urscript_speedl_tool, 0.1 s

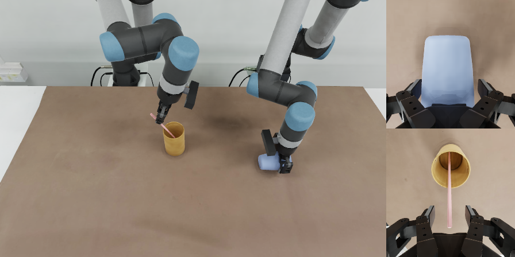R -101 661 535, -30 95 6, -17 0 -99, 48. L 336 840 455, 6 100 1, -8 0 100, 85. Camera 870, 1 81 58, 100 -1 0

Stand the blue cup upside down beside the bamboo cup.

speedl(in_tool([-0.003, -0.003, -0.001, 0.00, 0.00, 0.00]), a=5) # right
rq_move(111) # right
speedl(in_tool([0.009, 0.000, 0.004, 0.01, -0.46, 0.00]), a=5) # left
rq_move(0) # left
